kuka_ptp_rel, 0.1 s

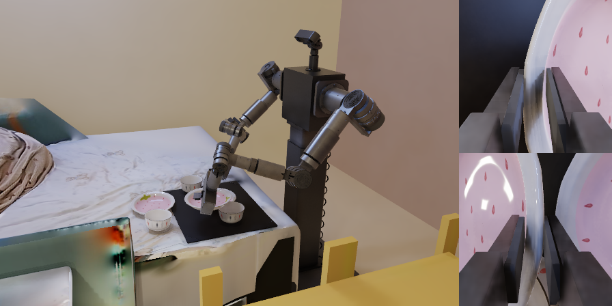R joints 142 -97 -138 -76 22 74 88, 525 69 119, 56 39 -73, -36 -68 -64, 10. L joints -131 -86 110 -69 -48 91 -5, 623 237 121, 6 -56 -82, -34 -79 51, 11. Camera 1038 1674 905, -32 -88 -34, -94 35 0

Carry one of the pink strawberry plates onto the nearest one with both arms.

R: PTP_REL {A1 -0.48, A2 0.32, A3 -0.02, A4 -1.18, A5 -0.51, A6 0.76, A7 0.53}
R: GRIP(0.0)
L: PTP_REL {A1 0.05, A2 -0.37, A3 0.34, A4 -0.15, A5 0.12, A6 0.02, A7 -0.16}
L: GRIP(0.0)
